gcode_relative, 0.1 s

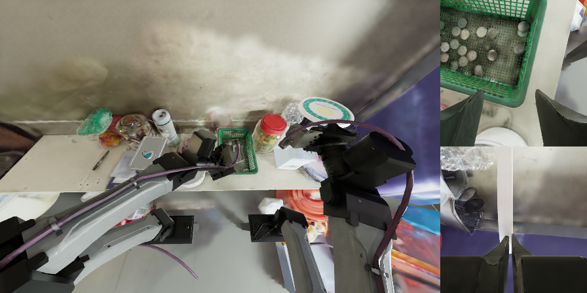R 261 -338 342, 97 -20 -11, 11 -1 99, 2. L 217 -13 148, 29 -72 -63, -96 -23 -18, 59. Camera 0 14 626, 55 -1 -84, -2 -100 1

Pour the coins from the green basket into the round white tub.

T1 G91 G1 X-3.8 Y-5.4 Z0.8 A0.0 B0.0 C-1.2 S0.0
T2 G91 G1 X-1.2 Y-5.2 Z-4.5 A0.1 B-0.2 C-1.6 S59.7
